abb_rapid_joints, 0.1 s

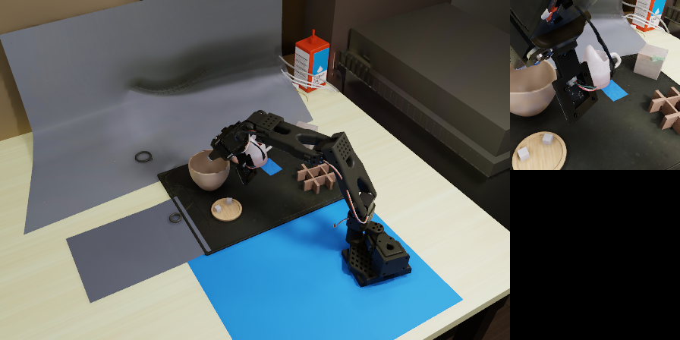R joints -41 32 -34 52 92, 257 232 98, 49 41 -77, 65 -76 0, 8. Camera -517 393 758, 71 -23 -66, -31 -95 0
MoveAbsJ [-40.8,32.1,-34.1,51.9,91.7], vmax, fine, tool0;
g_MoveTo 8.4;

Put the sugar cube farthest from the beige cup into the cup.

MoveAbsJ [-39.8,32.4,-32.5,49.0,91.1], vmax, fine, tool0;
g_MoveTo 0.0;
